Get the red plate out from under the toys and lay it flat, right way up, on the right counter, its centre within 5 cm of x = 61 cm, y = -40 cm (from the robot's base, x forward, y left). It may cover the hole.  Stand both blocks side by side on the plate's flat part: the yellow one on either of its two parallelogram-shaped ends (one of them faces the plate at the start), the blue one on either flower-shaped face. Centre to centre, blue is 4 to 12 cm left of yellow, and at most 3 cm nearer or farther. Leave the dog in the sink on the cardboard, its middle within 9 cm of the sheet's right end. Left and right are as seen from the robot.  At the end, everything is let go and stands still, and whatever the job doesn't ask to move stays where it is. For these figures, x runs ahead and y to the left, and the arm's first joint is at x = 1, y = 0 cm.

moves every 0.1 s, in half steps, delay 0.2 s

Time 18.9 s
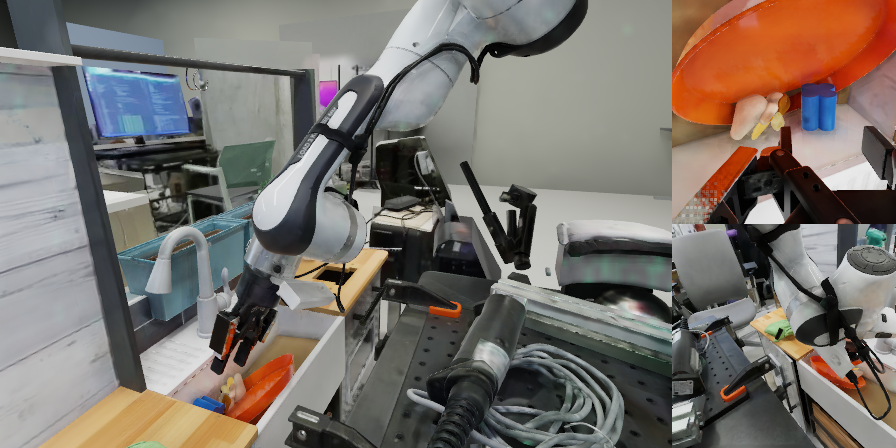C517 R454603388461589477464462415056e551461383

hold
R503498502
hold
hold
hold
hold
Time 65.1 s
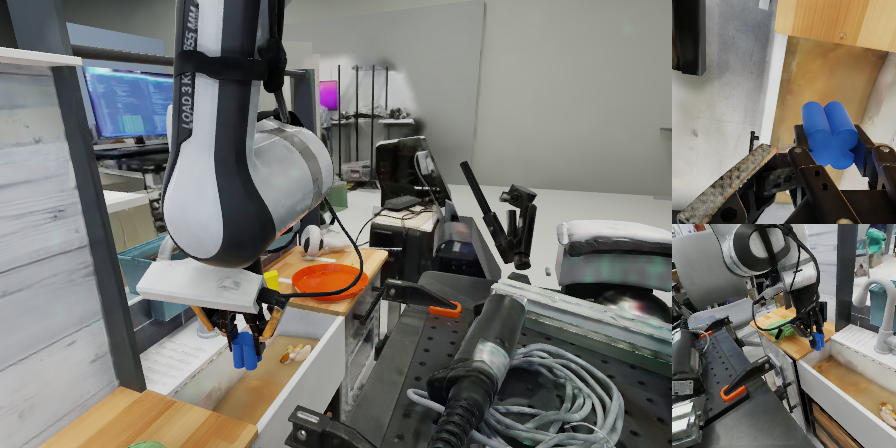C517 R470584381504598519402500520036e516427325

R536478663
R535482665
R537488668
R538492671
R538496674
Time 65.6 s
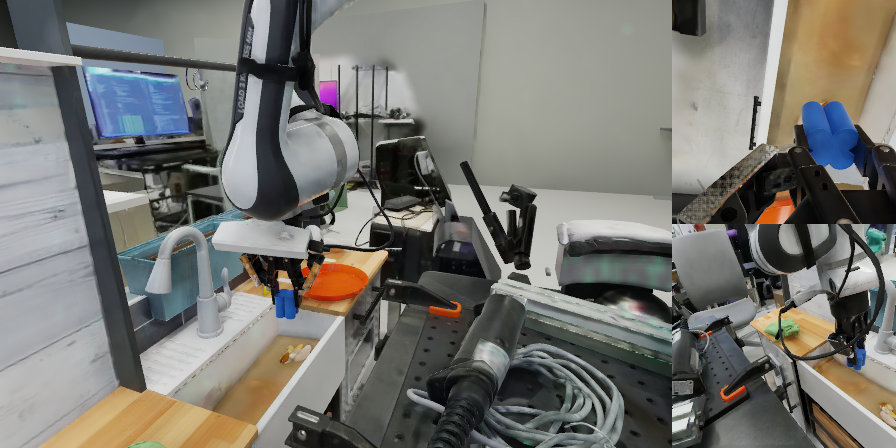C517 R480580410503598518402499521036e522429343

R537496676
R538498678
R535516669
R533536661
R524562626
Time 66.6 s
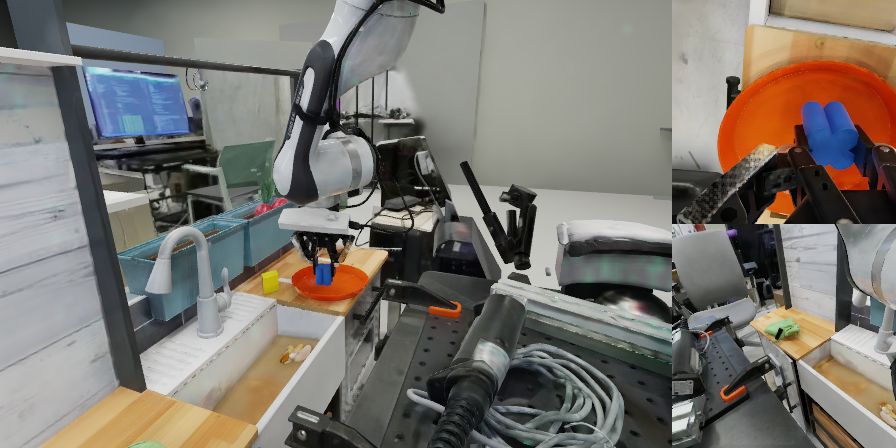C517 R493592454503598517402500520036e531449368

R498506525
R502496523
R506496520
R507494519
R508494517
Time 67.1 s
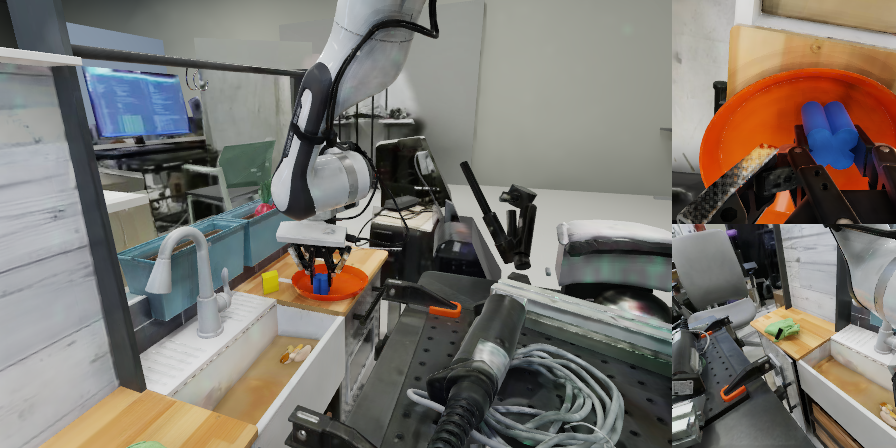C517 R491596455503598517402499519036e531454369

R508494517
R509496515
R505496511
R502498504
hold
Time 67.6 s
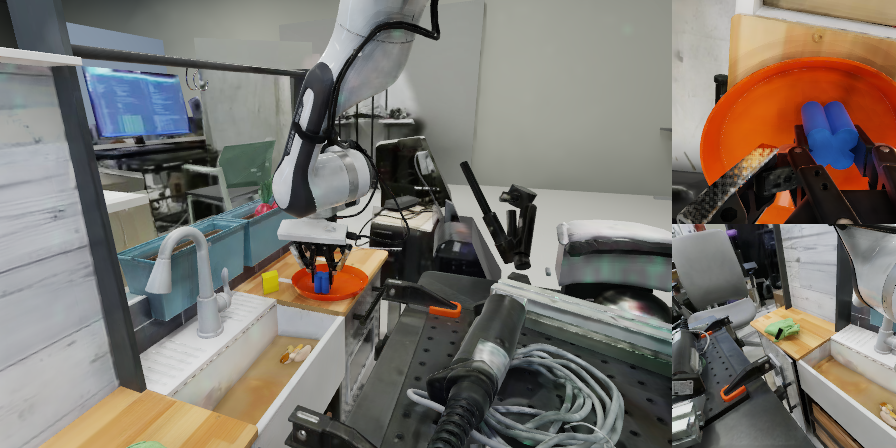C517 R492595458503599517402500519036e532455369

R498500496
R498500496
hold
hold
hold
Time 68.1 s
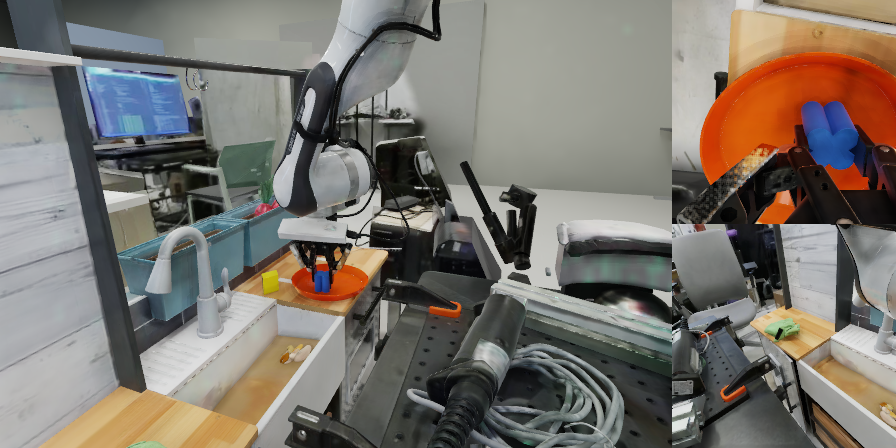C517 R492595458503599517402500519036e532455370

R503500499500500500518
R503500499500500500518
R503500499500500500518
R503500499500500500511
hold
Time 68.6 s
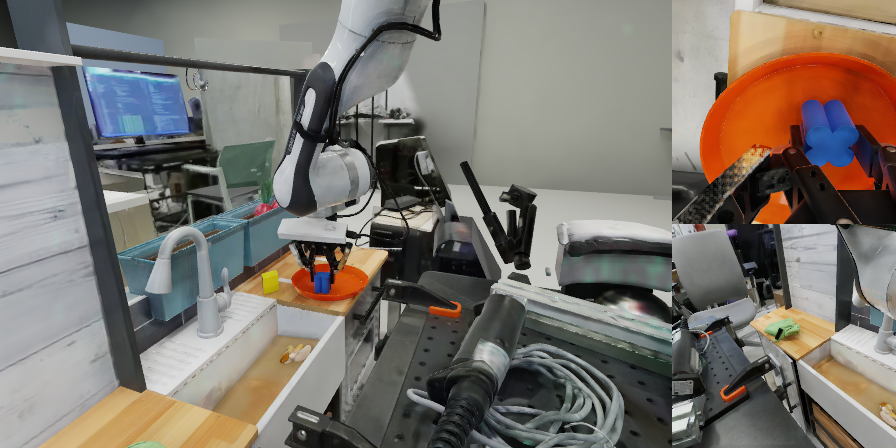C517 R492595458503599517402500520052e532455370

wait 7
R501476496
R498452492
R488422485503494499500
R479396477504488501500
R446410474513468499500
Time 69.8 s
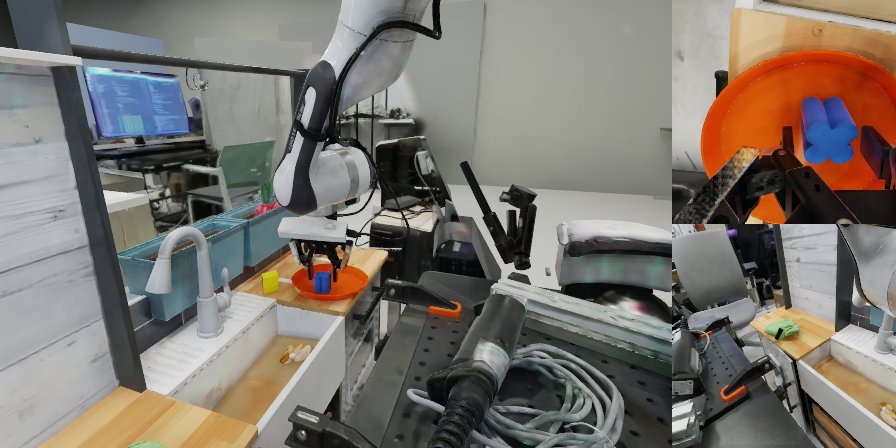C517 R492594458503598517402500520054e532454369

R416434471522450500500
R396468472526438500507
R391492476529434500507
R403504484528438502507
R412506495525444502500
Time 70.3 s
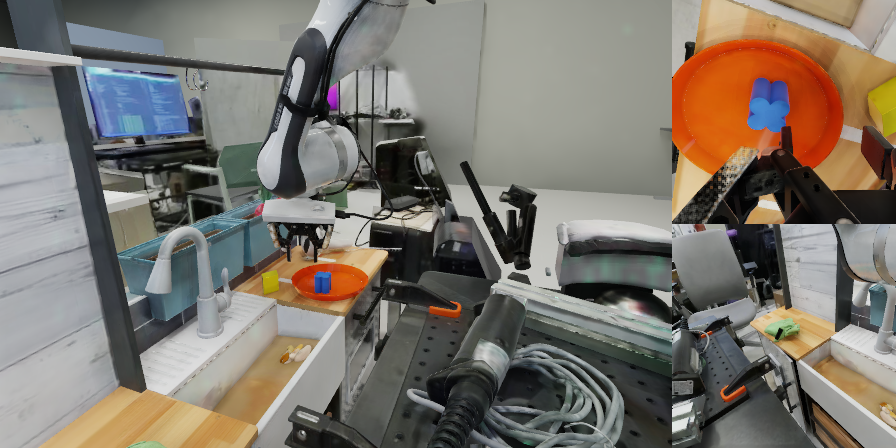C517 R478582455498596527400498497058e529446365

R436506503521456502500
R448504506516466501500
R462500511513478502500
R471498512509486501500
R478498512506490502500
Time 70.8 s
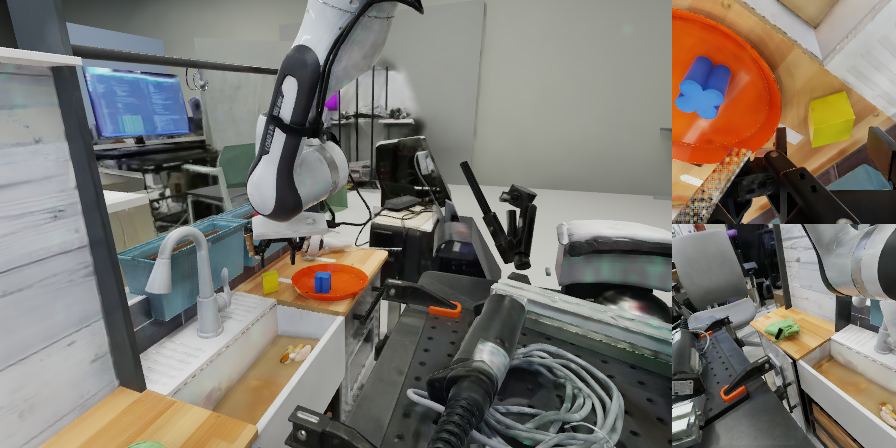C517 R465583452488593536405500469063e526449362

R483498511506492502500
R485498512506494502500
R486498510506494502500
R489500509504496501500
R491500506
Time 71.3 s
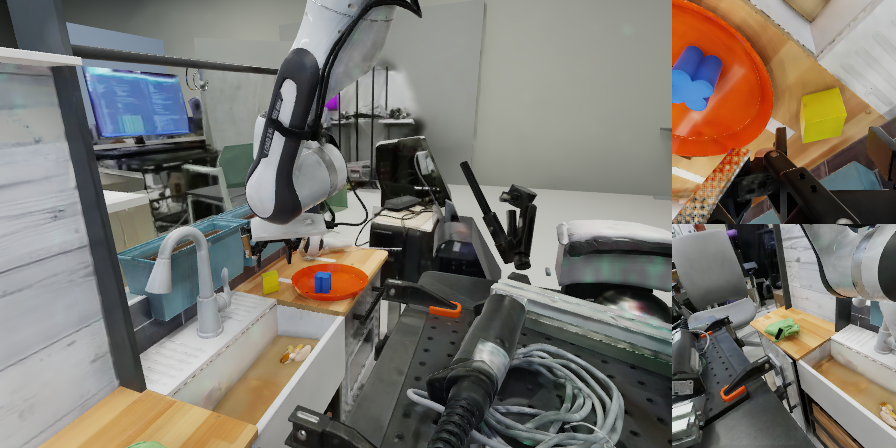C517 R464583453487592537406500467063e525450362

R495500504
hold
hold
hold
hold
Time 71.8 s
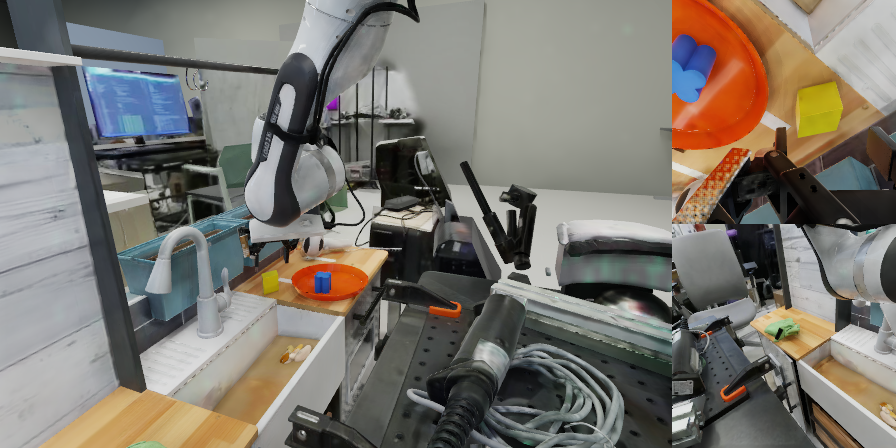C517 R462583454486591538406501465063e525453362

R498520506499504502500
R493540514499508502500
R490556522499508502500
R490566527499508502500
R491562525497508501500
R492554523497508501500
R493542522496508502500
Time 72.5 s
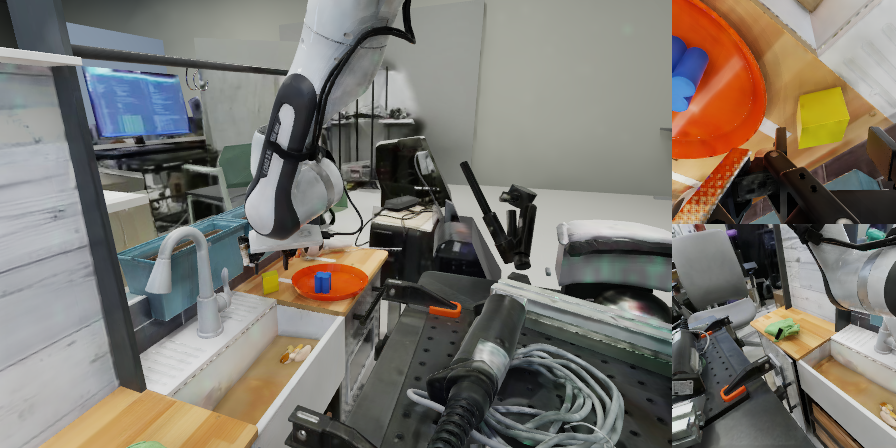C517 R461590456487591539406501465063e524459363

R494532520496508502500
R496522514494508501500
R498514511494508501500
R499508504494508501500
R501504503494508501500
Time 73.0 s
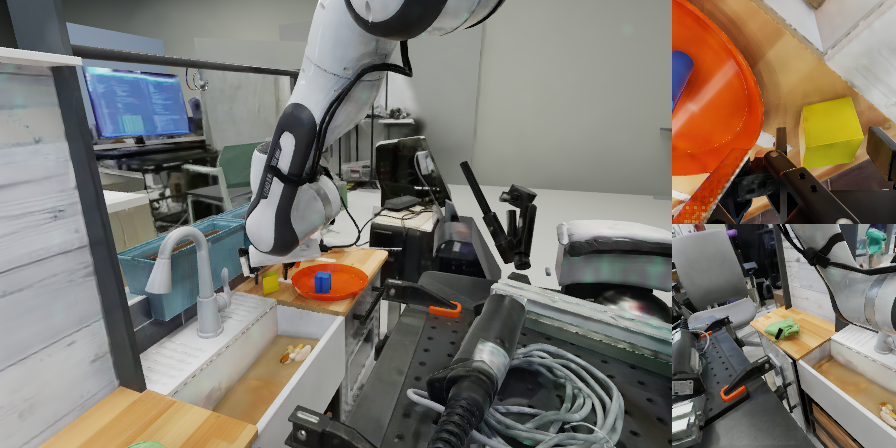C517 R461596459487591540406502465063e525467364

R503504499494508501500
R504504498494508501500
R503504499494506501460
R501502498496504502460
R499502497497502501460
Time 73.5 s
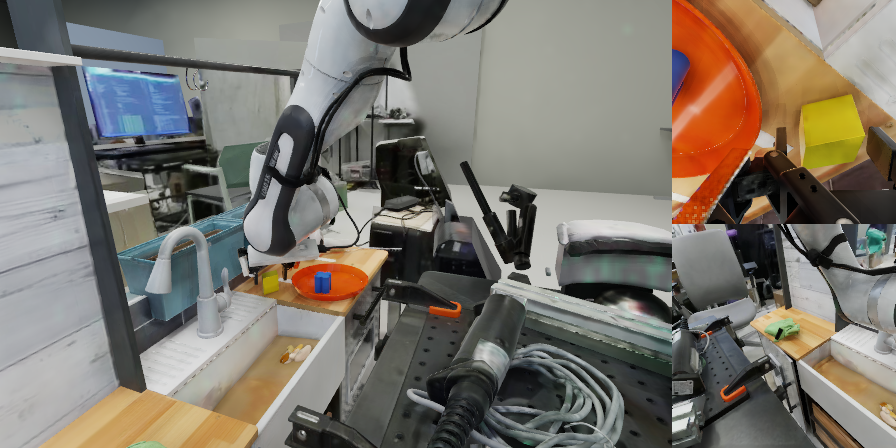C517 R460596460487591540406501467061e525469364

R499502497497502501460
R499502497500500500460
R499502497500500500463
R499502497500500500463
R499502497500500500463
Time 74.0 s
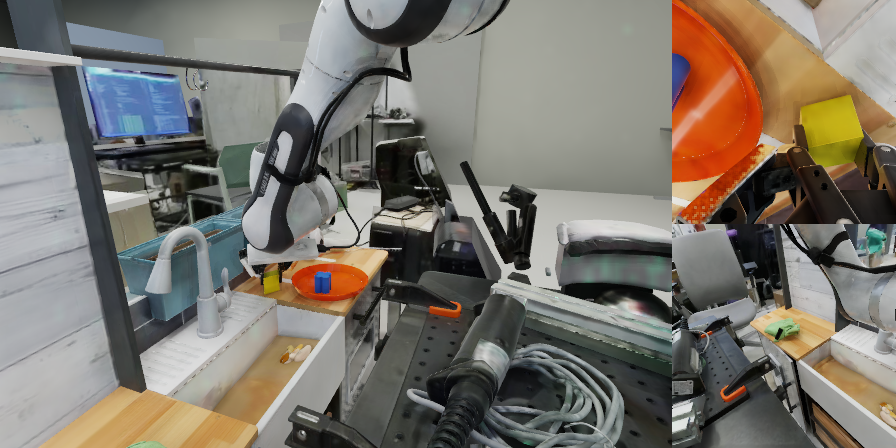C517 R461596460488591539405500469037e525467365

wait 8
R503476499
R507452500
R526418508500506500490
R544388513500512500490
R591392526500534500490
R633410535501554498490
R662438538499568497490
R673458535498574496490
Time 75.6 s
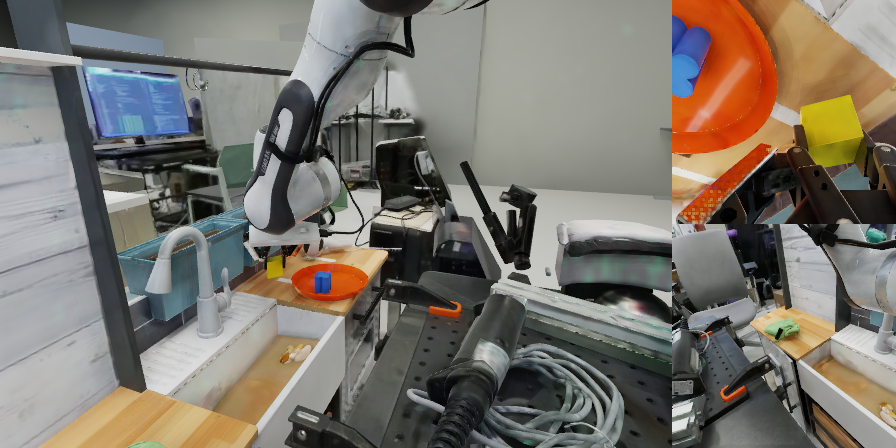C517 R467585465491591541402498481037e525460364

R659490531499560497490
R642512529499546497490
R605536519498528499490
R572554514500514500490
R540550512500506500490
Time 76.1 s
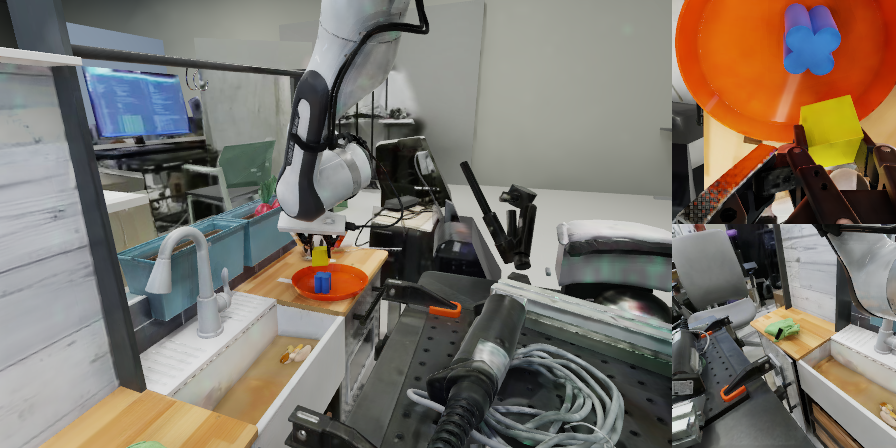C517 R494586472507591540401500516037e526457364

R514538512
R496522517
R490510519504500505490
R491500521506500506490
R495496518505500503490
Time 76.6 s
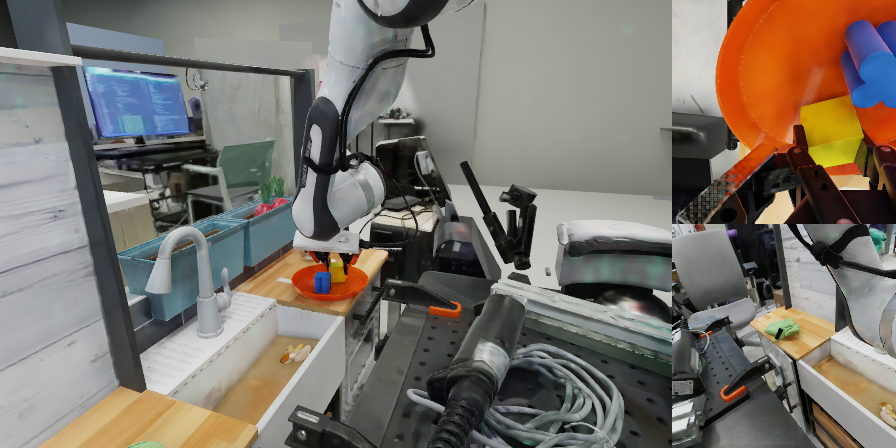C517 R500595471510592539402502519037e527462366

R496496517
R497496515
R499496516
R500496514
R501496513
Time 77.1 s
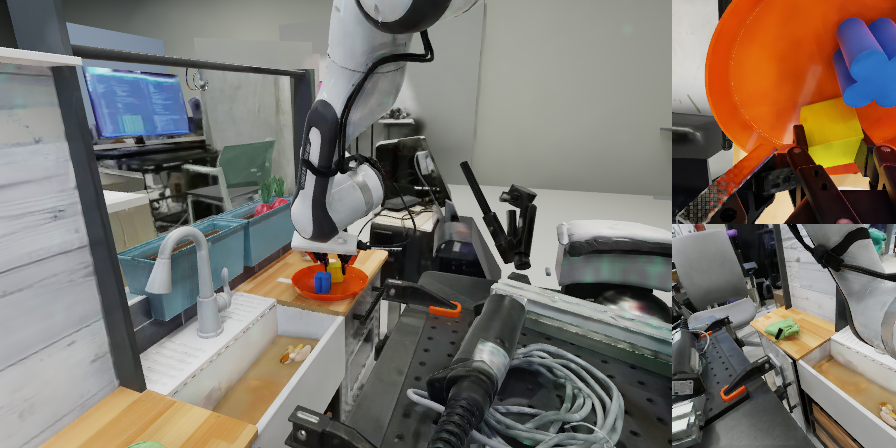C517 R499596472509592539402501520037e527463366

R502496511
R502496508
R501496506
R501496503
hold
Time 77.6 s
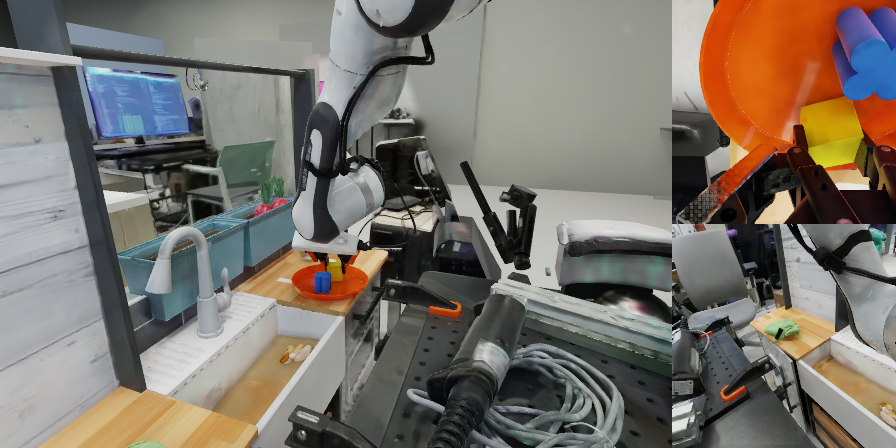C517 R499595473508591541402500520037e527463367

hold
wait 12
R499498497500500500518
R499498497500500500518
R501498498500500500518
R501500498500500500511
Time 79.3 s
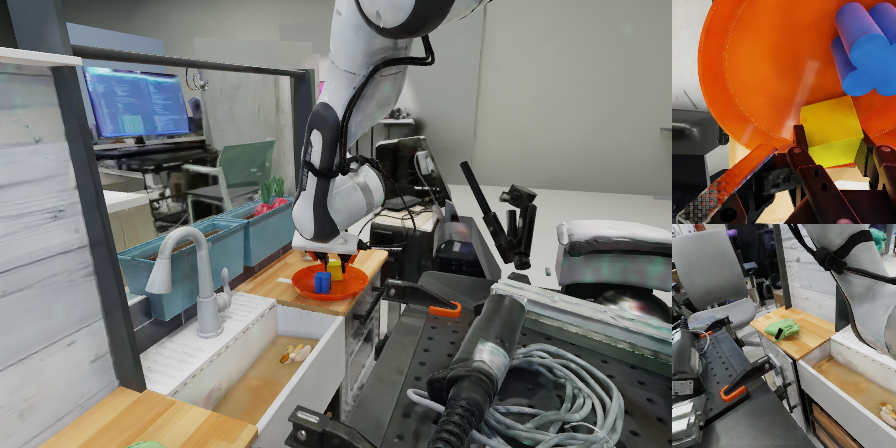C517 R499595474508591541402500519044e527464367

hold
hold
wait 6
R499474487
R497448476
R491412458497500501510
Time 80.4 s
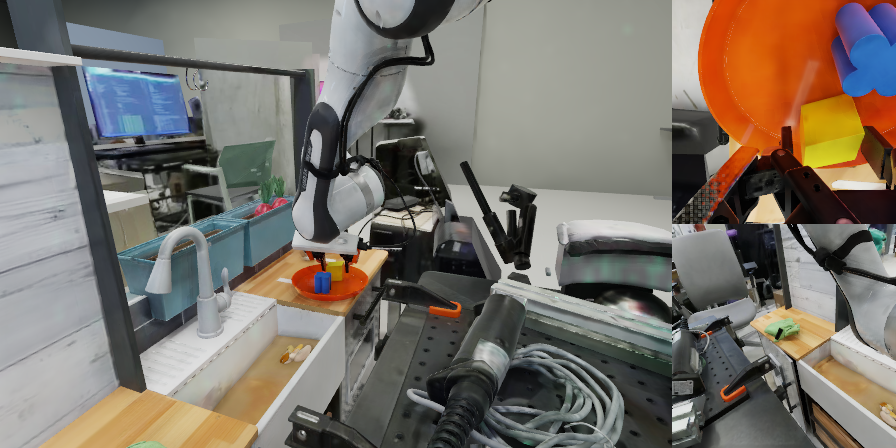C517 R499595473508591541402500519055e527461366

R490382443497500501510
R491370434496500499525
R494370429496500499517
R500396435496500499523
R505422446495500497514
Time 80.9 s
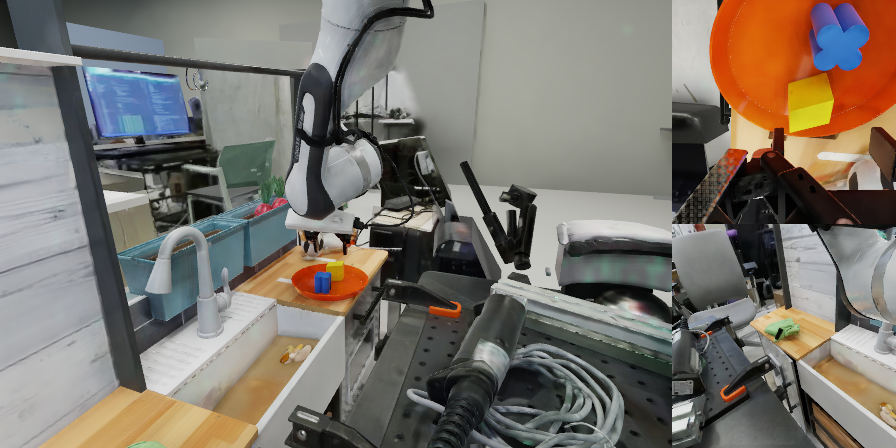C517 R496580469507590542402499519070e525450361

R511454462495500497506
R513478477
R512492489
R509496497
R504496501
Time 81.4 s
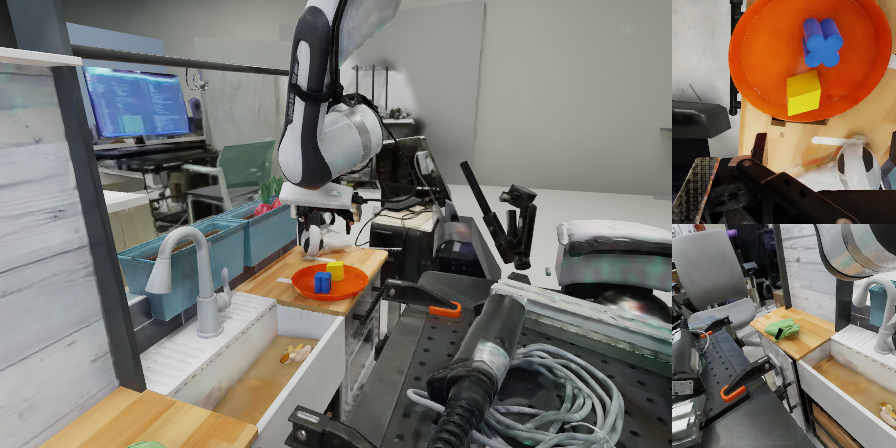C517 R495568461507591541402498519089e524437354

R501494503
R501494503
R499494502
R498496503
R498498503
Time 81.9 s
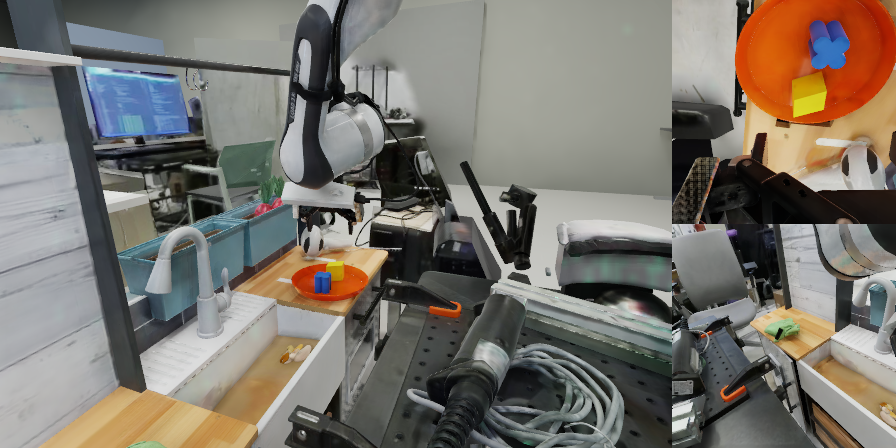C517 R496568461507591541402499519089e525436354

R498500503
R498502503
R498502503
R498502503
R499502504
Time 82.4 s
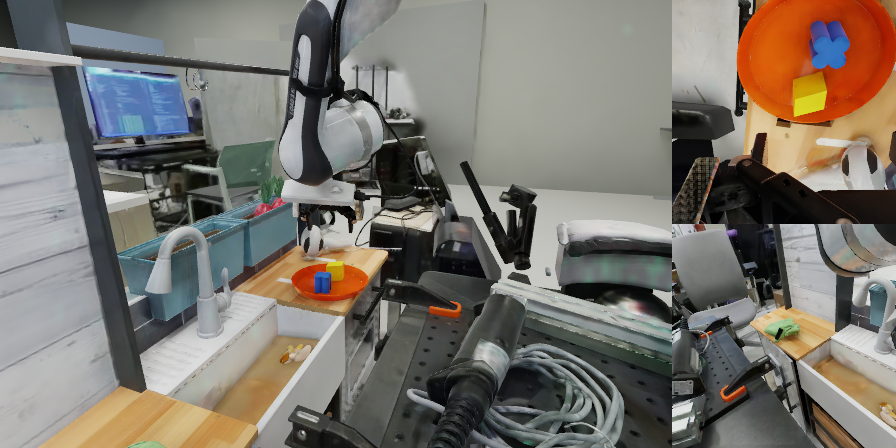C517 R496567460508591540402500519089e525435354

R499502504
R499504504
R501504503
R501504503
R501504503
R501504503
R501504503
R501504503
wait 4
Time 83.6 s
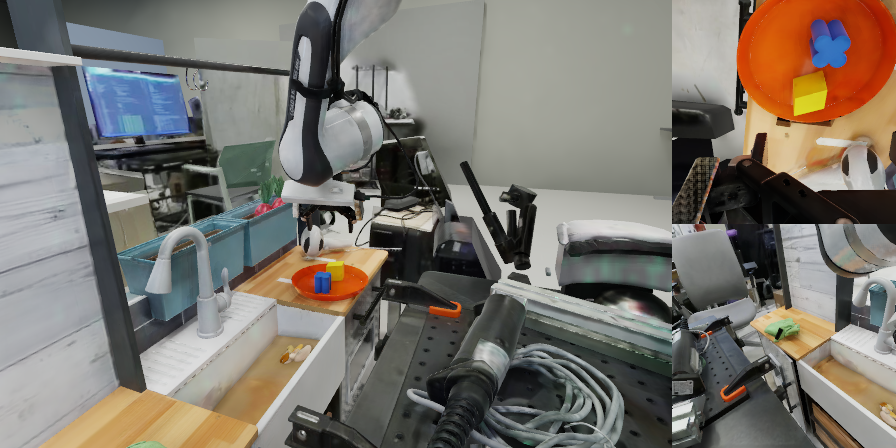C517 R496568461508591540402500519089e525436354

hold
hold
hold
hold
hold
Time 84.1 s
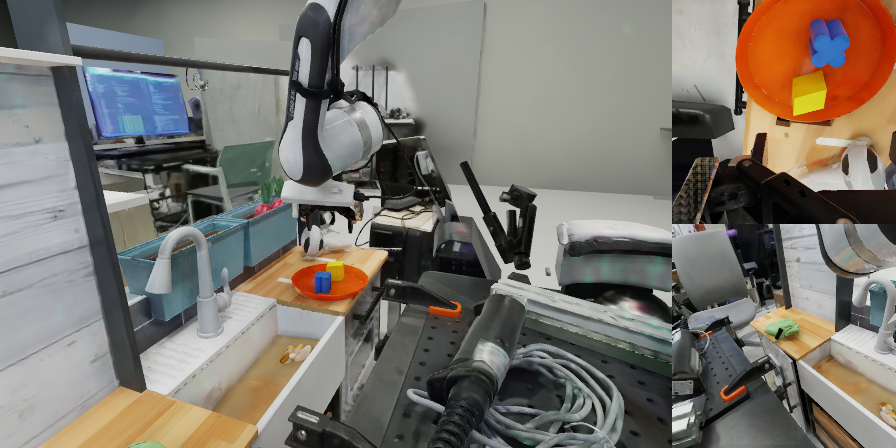C517 R496568461508591540402500519089e525436354

hold
hold
hold
hold
hold
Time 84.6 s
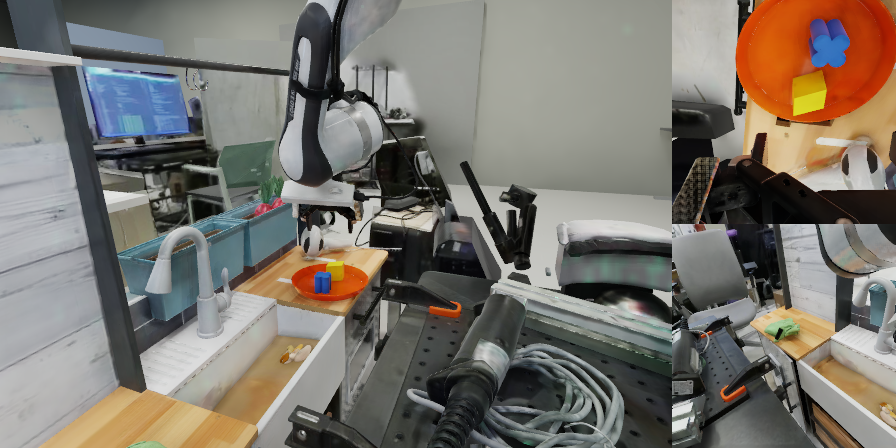C517 R496568461508591540402500519089e525436354

hold
hold
hold
hold
hold
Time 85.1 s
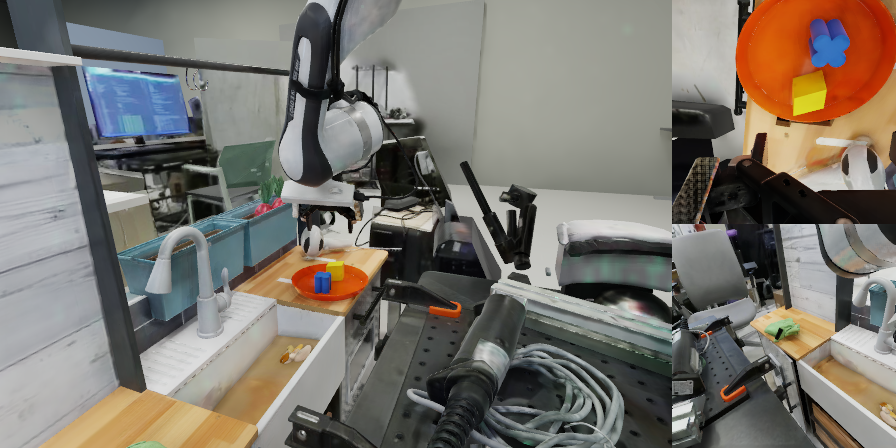C517 R496568461508591540402500519089e525436354

done
